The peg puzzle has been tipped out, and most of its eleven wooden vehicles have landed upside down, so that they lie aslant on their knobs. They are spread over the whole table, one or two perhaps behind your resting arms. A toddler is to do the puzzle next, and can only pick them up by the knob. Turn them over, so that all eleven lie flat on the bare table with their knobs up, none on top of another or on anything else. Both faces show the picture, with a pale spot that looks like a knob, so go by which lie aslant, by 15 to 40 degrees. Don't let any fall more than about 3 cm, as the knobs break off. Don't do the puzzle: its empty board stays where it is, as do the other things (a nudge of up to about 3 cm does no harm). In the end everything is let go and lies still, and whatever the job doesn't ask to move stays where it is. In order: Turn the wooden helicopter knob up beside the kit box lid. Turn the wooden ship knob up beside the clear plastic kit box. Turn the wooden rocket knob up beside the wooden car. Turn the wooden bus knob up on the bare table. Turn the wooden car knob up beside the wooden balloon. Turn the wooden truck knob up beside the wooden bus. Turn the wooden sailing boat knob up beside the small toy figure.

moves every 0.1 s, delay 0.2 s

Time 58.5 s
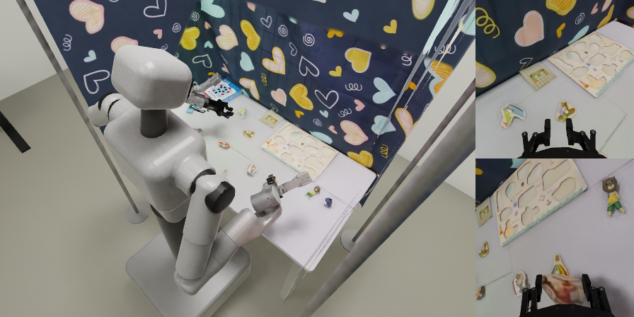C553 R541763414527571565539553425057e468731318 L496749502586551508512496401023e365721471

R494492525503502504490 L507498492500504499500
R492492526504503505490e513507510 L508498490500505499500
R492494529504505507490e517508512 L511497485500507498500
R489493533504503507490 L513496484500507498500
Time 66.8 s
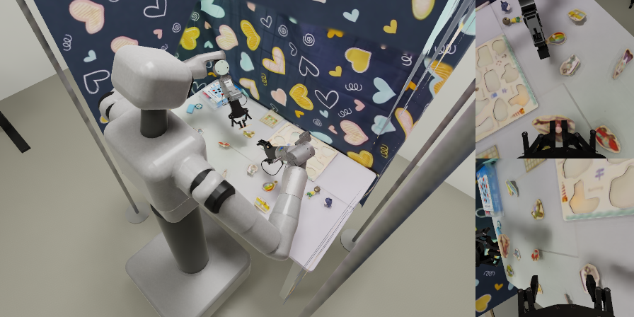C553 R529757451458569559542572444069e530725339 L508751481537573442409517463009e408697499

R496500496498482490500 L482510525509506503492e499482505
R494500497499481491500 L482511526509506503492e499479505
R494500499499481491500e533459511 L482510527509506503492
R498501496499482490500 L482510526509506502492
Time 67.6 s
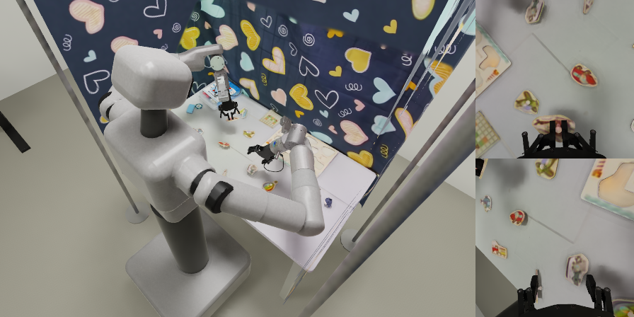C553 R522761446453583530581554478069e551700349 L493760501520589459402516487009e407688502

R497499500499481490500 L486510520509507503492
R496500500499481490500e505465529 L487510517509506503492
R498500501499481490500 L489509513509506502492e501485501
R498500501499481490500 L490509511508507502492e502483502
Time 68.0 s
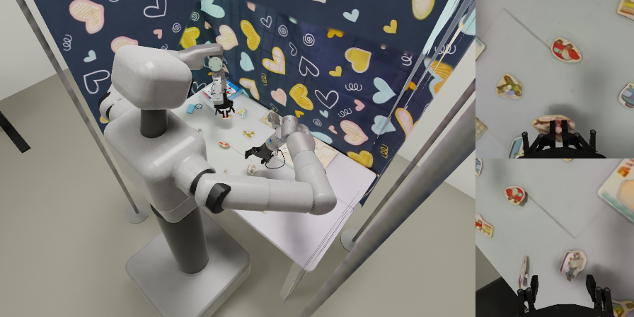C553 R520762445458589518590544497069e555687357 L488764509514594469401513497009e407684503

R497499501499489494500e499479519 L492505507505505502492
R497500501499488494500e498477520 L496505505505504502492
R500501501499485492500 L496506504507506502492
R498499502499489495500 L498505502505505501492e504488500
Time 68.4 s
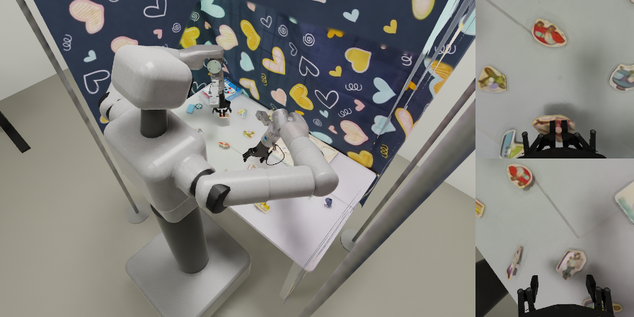C553 R519763444466594506593532519069e556678367 L483767514508597479401510506009e407679503

R498500501499489495500 L499504501505504501492e506486500
R500502500499486493500e493473522 L497504504507505502492
R498501501500488494500e492470522 L498504501505505502492
R502499501500486492500 L499505500505505502492
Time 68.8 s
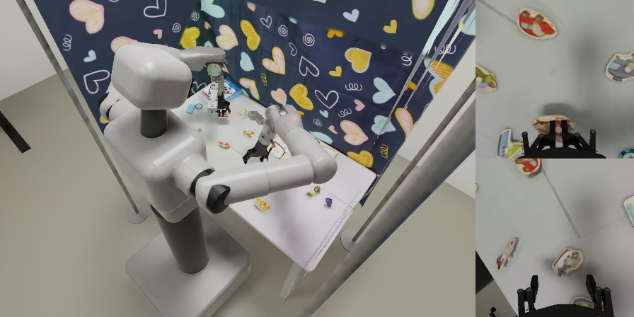C553 R519765444473596499590526534069e554672374 L482769517505599487401507513009e409676503

R501500500499483491500 L499506501508507502492
R498502500498484492500 L500506498507507502492e507488499
R498502501499487494500e486478522 L500505497505505502492e509487499
R499501501500493497500e490483514 L500502499503503501492
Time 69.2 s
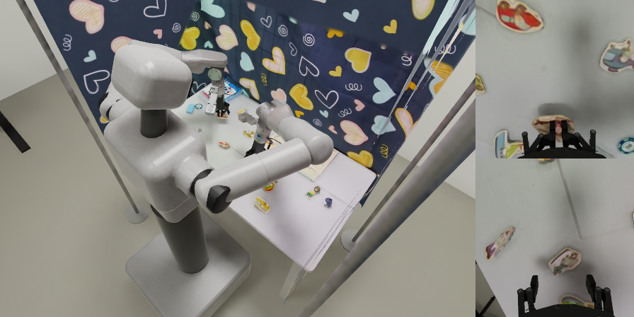C553 R519765444484599494584517552069e551663382 L481772518502600496402502521009e409674503

R502498501500497497500
hold
hold
hold
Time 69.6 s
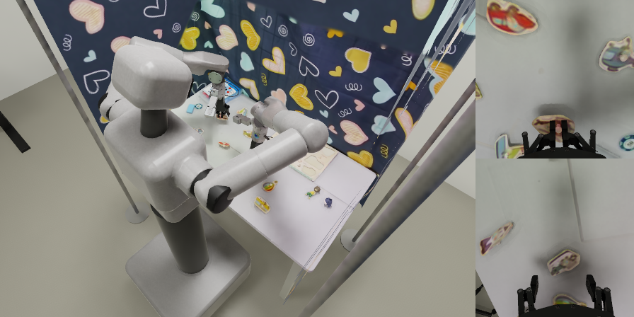C553 R519766445489599493580514559069e548658387 L481772518500600500403500524009e411672503

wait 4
R500513499500498500500 L500507500
R500526499500497500500 L500514501
R499530498499497501500 L499516501
R499525498499496501500 L498514500
R499518499499496500500 L499510500
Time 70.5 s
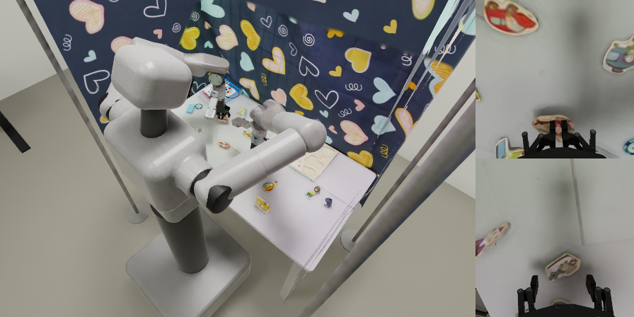C553 R519771444490599492578513561069e547660388 L481775518501600500403501524009e412673503

R499514499500497500500 L499509500501499501492
R498511499 L499506501
R499508499 L499505500
R500505500 L499503500e504497499
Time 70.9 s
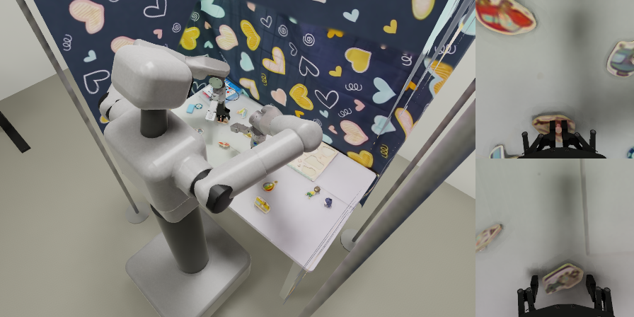C553 R519778444490599491575513565069e546664391 L481779518500600501403500524009e413674503

R500503500 L499502500e504496499
R500502500500500501460 L500500502500500500514
R499502500500500501460 L501500501500500500514
R500502500500500500460 L500500501500500500512
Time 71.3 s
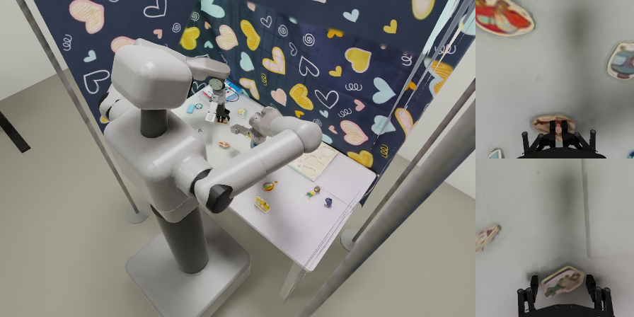C553 R519779444490599492575513565064e546665391 L481780517500600501403500524009e414674502

R501503498500500499460e499503502
R502504497499500500461
R500500500500500500472
R500500500500500500492
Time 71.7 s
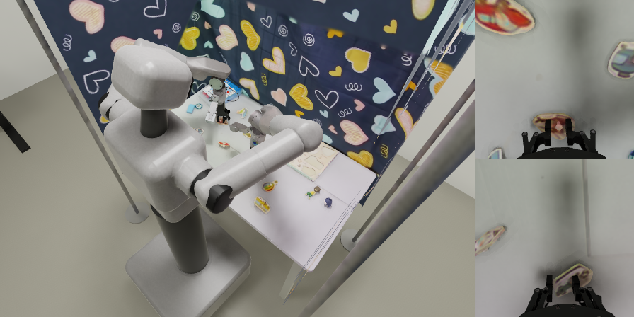C553 R518777445489599492574514565028e546664391 L481780518500600501403500524021e415674502

R500498502
hold
hold
hold
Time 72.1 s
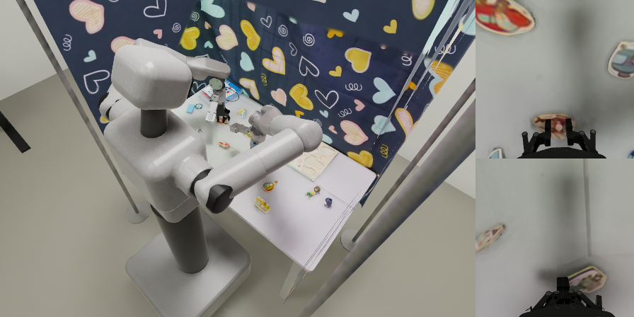C553 R518777444489599491574514565000e546664391 L481780518500600501403500524021e414674502

R501493501500496499500 L500490500
R501486501500491497500 L500480500
R501480502501485495540 L501467501
R501478502501482494540 L502460500
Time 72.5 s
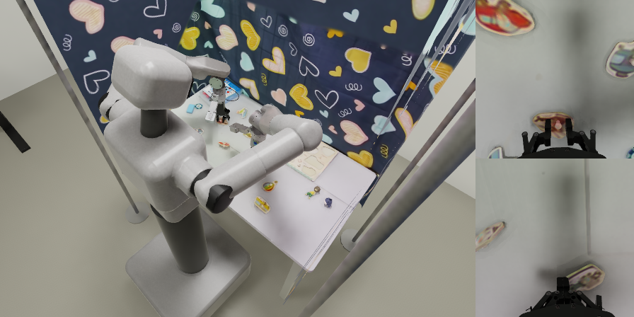C553 R519777444490599491573514567000e546663391 L481779518500600500403500524021e414673502

R502478503501481493540 L503460501
R503479505501481493540e493482503 L502463501
R504482505501481493529e494487502 L501472501
R502485505501481494517 L502480500e500481497
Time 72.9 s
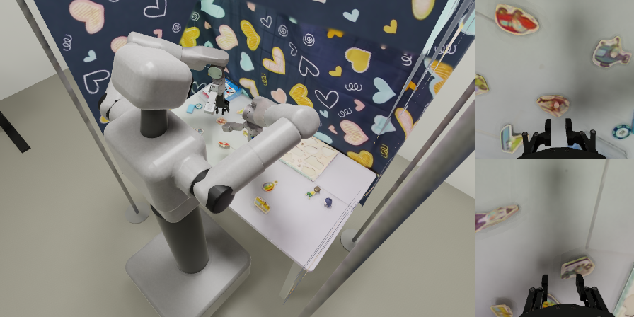C553 R520768445502600491554507584046e542653394 L481764518499600500403499524021e411666502

R502489505501481494500 L501490499e504482497
R504492505500481494500 L500496501
R504497504500481494500e497499503
R503500504500481493500e500504502
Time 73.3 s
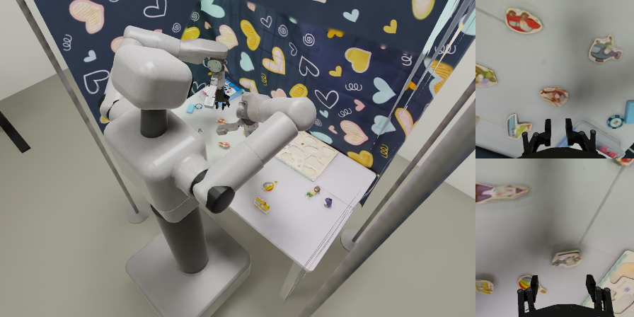C553 R521763447512599494530502595069e539648395 L481757518500600500403500524021e410661502

R498506501500483495500
R498508500500483495500 Le504493498
R499506499500489497500 Le504493498
R499505499500491497500e505509499
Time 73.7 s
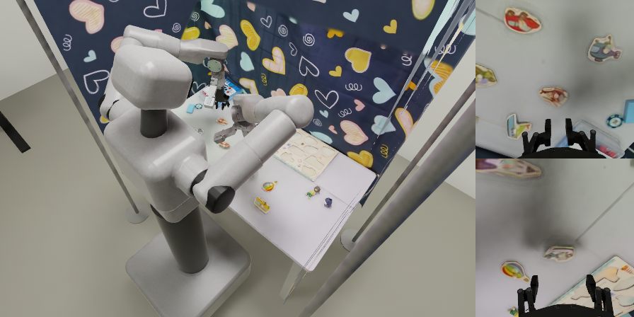C553 R523763449523597499504500600069e538648397 L481758518500600500403500524021e410660502

R500506500500491497500e507513498
R495508497499494500500
R496504498
R498501499
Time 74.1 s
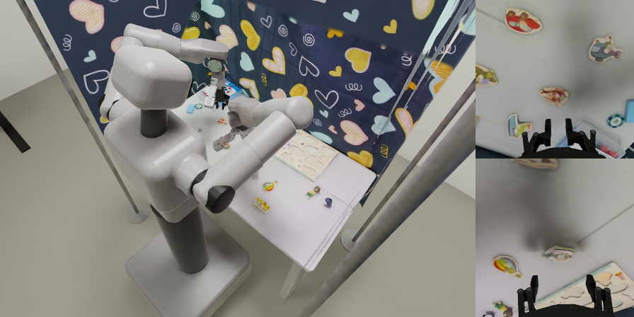C553 R524765449528596503491500600069e538650397 L481757518500600501403500524021e411659501

hold
hold
hold
hold
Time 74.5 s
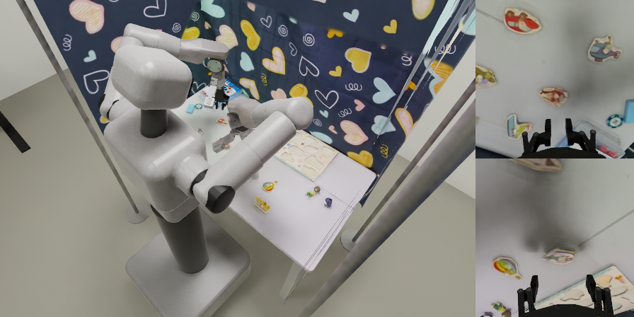C553 R523766449527596503489500599069e538651397 L481757518500600501403500524021e411659501

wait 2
R502514500500501500500
R504528500
R504530498500503500500
R502525497e507530499
R502518499500502500500e508527497
R499516497499504501500
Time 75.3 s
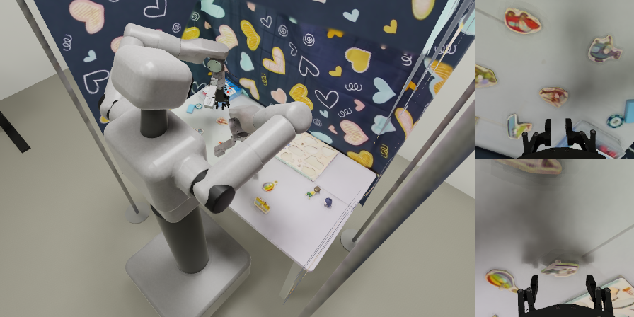C553 R524773449527596503491499600069e539656399 L481757518500600501403500524021e411659501

R500510499
R500507500
R500504500e504511496
R501503501e505511495
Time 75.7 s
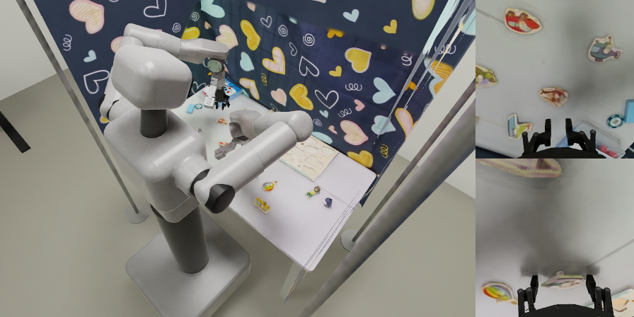C553 R525779448527596502494500600069e541663398 L481757518500600501403500524021e411659501

R500502500500501500460
R501501500500500500460
R501500500500500500460
R501500500500500500460
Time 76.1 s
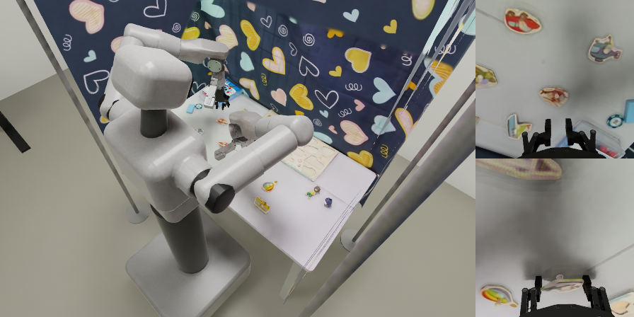C553 R524780448527596502493500600058e542666397 L481757518500600501403500524021e411659501

R501500500500500500460
R500495500500503503490 L501500500497498499500
R500491500500507507490 L501499499493497497500
R500486502500510511490 L501500500490495495500
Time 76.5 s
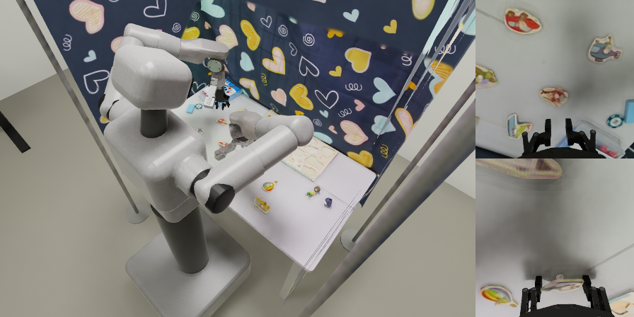C553 R524780448526596501494500600058e542666397 L481757517500600500403500524021e411659501

R502484504499513513490 L501500500487493494500
R502483505499514513490 L502500498486493494500
R502484506500514513490 L503500498487493494500
R500484506500513514490 L505500495487492494500
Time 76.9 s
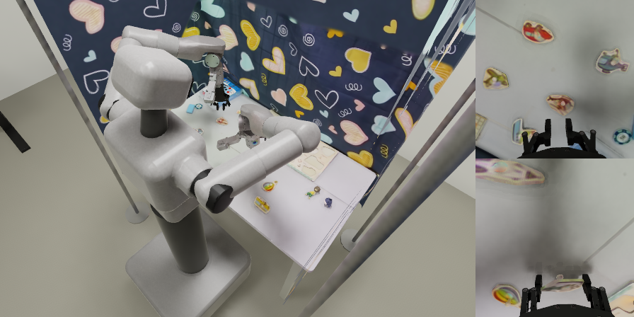C553 R523775448510599497508502600058e546666391 L482757515507598484402510517021e409661502

R500484507499513514490 L506499493487492494500
R499485508499514514490 L507499490487493494500
R498485509500514514490 L507499489486493494500
R498486510500513514490 L508498487486493495500
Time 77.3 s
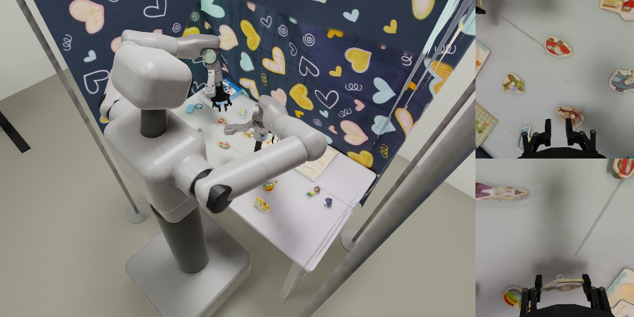C553 R522769451490599495526507596058e549667386 L485756511518592467402521505021e407665503

R498486511499513514490 L508498486487493495500e501505500
R497487512499513514490 L510498484487494494500e501505500
R496488513499513514490 L509499484487494495500
R496489514499513515490 L511498482486493495500
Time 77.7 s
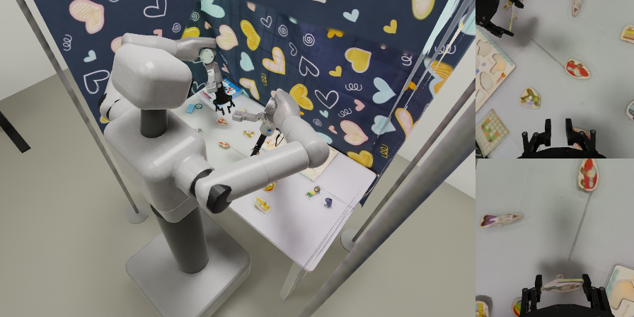C553 R521763455469595498541515590058e551670383 L490754505530582451405530491021e407668503

R496490514499514515490 L512498481486493495500
R495492514499514514490e499505501 L511498482487493494500
R495492513498513514490e499504502 L511498481487494494500
R497494513498512513490 L509498480486494495500
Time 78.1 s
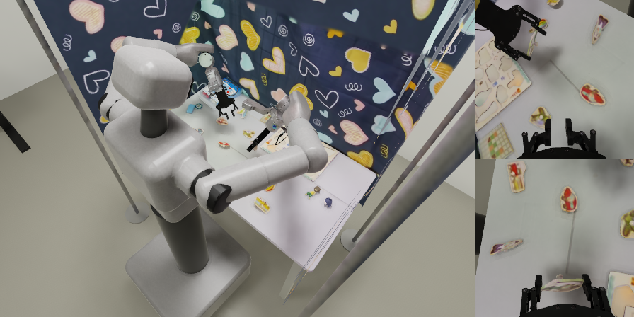C553 R519758460452588504552525582058e551674382 L494752497539570440408533478021e407671503

R494493514499513514490 L510498481486494495500
R493496512499513514490 L508499483486494494500
R494497512499513514490 L508499484486494494500
R495498511498514514490 L506500486486493495500
